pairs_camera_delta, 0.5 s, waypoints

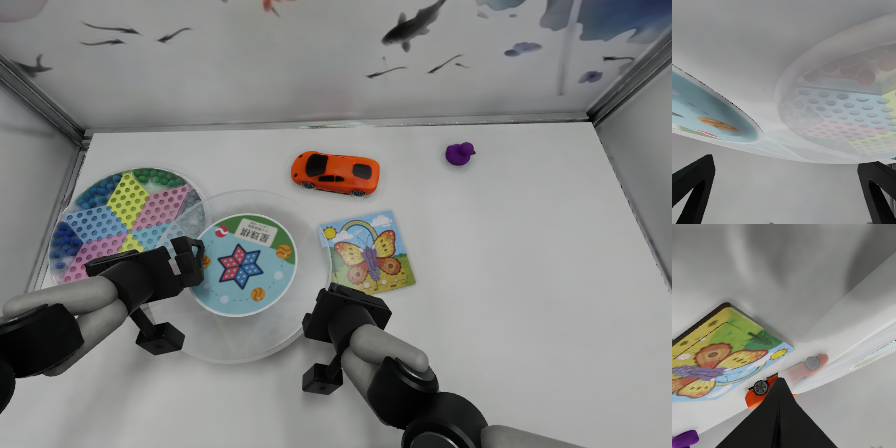R -5 101 475, -25 -29 92, -88 -33 -34, 0. L -252 46 470, 2 -29 96, -97 24 9, 90. Camera 551, 1 -39 -92

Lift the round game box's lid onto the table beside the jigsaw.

R: position x=+29 y=-1 z=-5 rotation rx=+1.0 ry=-0.2 rz=+0.6 | L: position x=+39 y=-1 z=-1 rotation rx=+0.4 ry=+1.0 rz=+1.4 grip=-1
